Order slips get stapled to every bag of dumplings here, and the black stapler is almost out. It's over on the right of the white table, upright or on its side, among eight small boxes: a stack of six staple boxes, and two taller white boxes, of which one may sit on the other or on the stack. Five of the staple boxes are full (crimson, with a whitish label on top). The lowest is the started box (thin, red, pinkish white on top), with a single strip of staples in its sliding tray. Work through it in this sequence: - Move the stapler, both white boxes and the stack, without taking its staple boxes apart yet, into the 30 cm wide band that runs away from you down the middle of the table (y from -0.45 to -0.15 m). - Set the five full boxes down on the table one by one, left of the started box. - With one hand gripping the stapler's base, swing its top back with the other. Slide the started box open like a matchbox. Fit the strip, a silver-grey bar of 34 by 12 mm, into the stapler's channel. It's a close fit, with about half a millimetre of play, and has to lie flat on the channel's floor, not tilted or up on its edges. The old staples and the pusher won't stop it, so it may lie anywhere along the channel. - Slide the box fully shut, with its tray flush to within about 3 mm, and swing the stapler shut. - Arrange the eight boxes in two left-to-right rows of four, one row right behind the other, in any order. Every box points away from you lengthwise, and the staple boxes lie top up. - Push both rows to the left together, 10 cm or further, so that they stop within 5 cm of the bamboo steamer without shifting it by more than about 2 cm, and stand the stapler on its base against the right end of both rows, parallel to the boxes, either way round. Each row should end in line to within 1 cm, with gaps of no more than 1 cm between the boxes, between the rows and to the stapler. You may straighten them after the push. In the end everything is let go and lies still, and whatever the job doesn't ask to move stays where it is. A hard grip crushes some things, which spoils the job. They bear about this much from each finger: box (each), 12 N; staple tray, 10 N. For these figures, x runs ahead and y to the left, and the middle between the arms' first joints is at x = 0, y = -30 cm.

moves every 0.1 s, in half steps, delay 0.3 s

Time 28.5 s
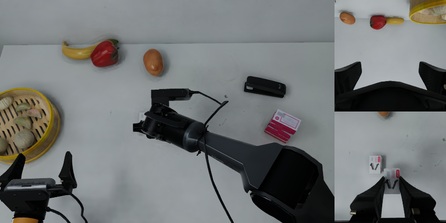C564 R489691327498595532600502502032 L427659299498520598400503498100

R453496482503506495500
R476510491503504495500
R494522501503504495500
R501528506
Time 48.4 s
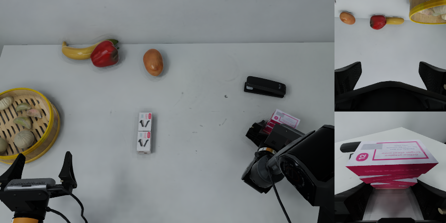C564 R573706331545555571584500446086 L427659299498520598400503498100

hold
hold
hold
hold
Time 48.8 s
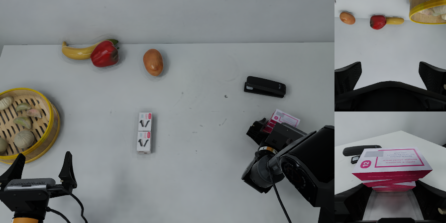C564 R574704332546552572584501446086 L427659299498520598400503498100

R498502500
R496504501
R498504500
R500504500
R500504502498500500495
R500506500498500498495
R500506500498500498493
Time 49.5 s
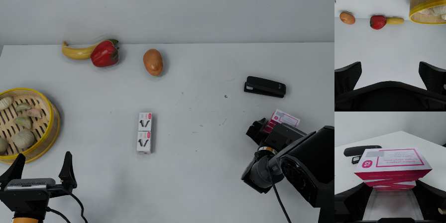C564 R573704332545552572584502446086 L427659299498520598400503498100

R498504500498500500493
R498504502500500500493
R498502502500500500493
R498502502500500500493
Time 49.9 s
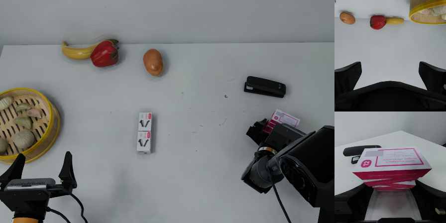C564 R573705332546552572584501446078 L427659299498520598400503498100

R498500502500500500493
hold
hold
hold
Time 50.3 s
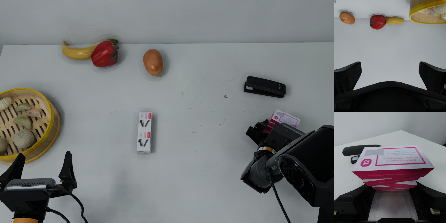C564 R573705332546552572584501446068 L427659299498520598400503498100

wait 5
R500494500
R500488500
R500490498
R500492500
R500492500
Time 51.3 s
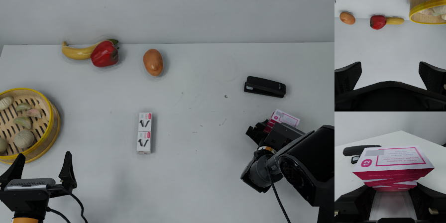C564 R573705332546552572584501446066 L427659299498520598400503498100

R498492502
R498492502
R498492502
R498492502
R500492502
R502496500
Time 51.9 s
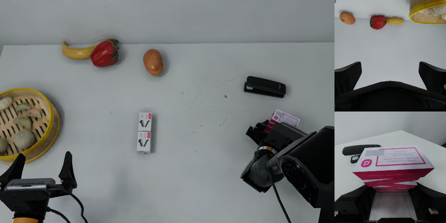C564 R573704332546553571584500446066 L427659299498520598400503498100

R502498500
hold
hold
R494492499502484500500
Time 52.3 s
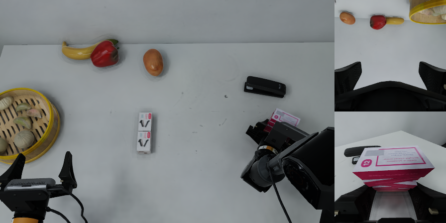C564 R573704332546553572584501446066 L427659299498520598400503498100

R485486499502466500500
R470488503502454500500
R461490507502448500500
R451492509504448501500
R448490507504448501500
R448492505504448501500
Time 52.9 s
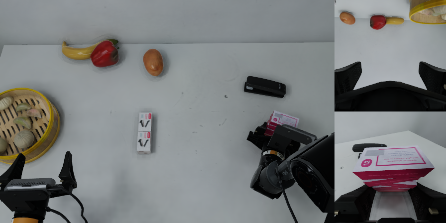C564 R571703330533554577592500461066 L427659299498520598400503498100

R448492505506446501500
R448492505506446501500
R447492503504446501500
R447494501502446500500
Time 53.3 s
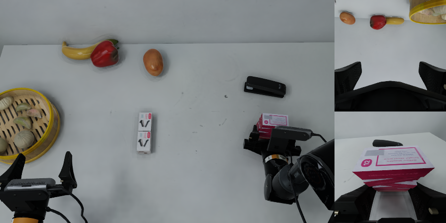C564 R564703330510554583599500488066 L427659299498520598400503498100

R449496499502446500500
R447496499504446499500
R446496497504446499500
R447496499504446499500
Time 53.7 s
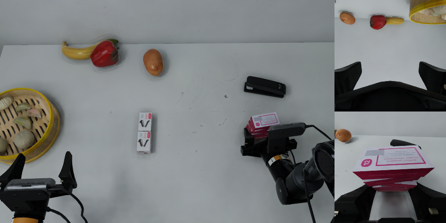C564 R557703330486553583599501516066 L427659299498520598400503498100

R447498501502444498500
R449502499501444496500
R450504497499444496500
R454502496500446498500
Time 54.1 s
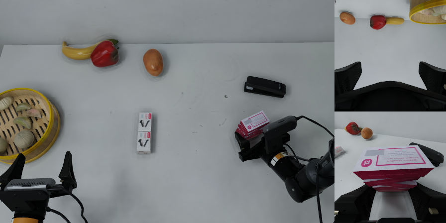C564 R550702330462552577590502543066 L427659299498520598400503498100

R456504495500448498500
R456506493498448498500
R456506493498448498500
R458506493498448498500
